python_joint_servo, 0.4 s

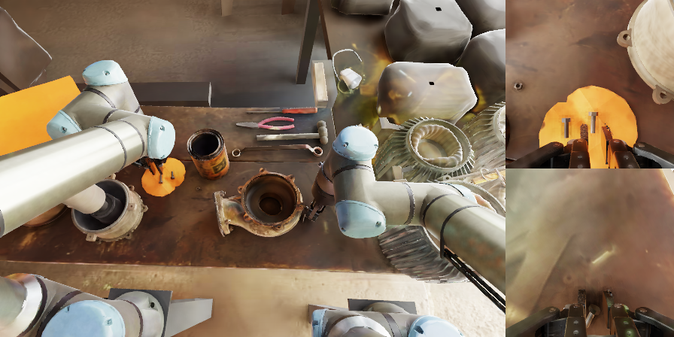R joints 90 -92 142 -132 -85 -58, 297 -151 16, -15 9 -98, -83 53 18, 21. L joints 76 -82 123 -118 -97 -25, 403 310 50, -25 -6 -97, -22 98 0, 17. Camera 81 -8 755, 43 4 -90, 4 -100 -3
right.servo_j([1.567, -1.614, 2.477, -2.299, -1.483, -1.004])
right.gripper.move(0.021)
left.servo_j([1.332, -1.425, 2.145, -2.064, -1.699, -0.436])
left.gripper.move(0.017)

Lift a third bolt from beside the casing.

right.servo_j([1.573, -1.611, 2.472, -2.298, -1.482, -0.999])
left.servo_j([1.333, -1.434, 2.138, -2.048, -1.699, -0.436])
